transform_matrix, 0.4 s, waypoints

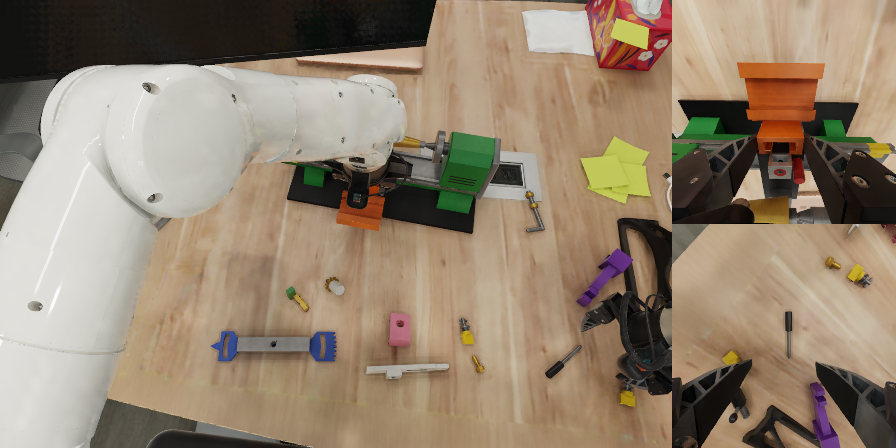R 303 -414 73, 5 14 -99, 75 65 12, 80. L 544 -9 109, 28 -2 -96, 7 100 0, 48. Camera 81 -15 802, 47 6 -88, 13 -99 0
right matrix: -0.659 0.750 0.046 0.303 0.748 0.649 0.135 -0.414 0.071 0.124 -0.990 0.073; gripper: 0.080
left matrix: -0.958 0.074 0.278 0.544 0.070 0.997 -0.024 -0.009 -0.279 -0.003 -0.960 0.109; gripper: 0.048

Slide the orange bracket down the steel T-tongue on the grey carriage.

right matrix: -0.662 0.748 0.049 0.303 0.747 0.652 0.131 -0.413 0.066 0.123 -0.990 0.073
left matrix: -0.961 0.075 0.265 0.544 0.072 0.997 -0.022 -0.009 -0.266 -0.002 -0.964 0.095; gripper: 0.004
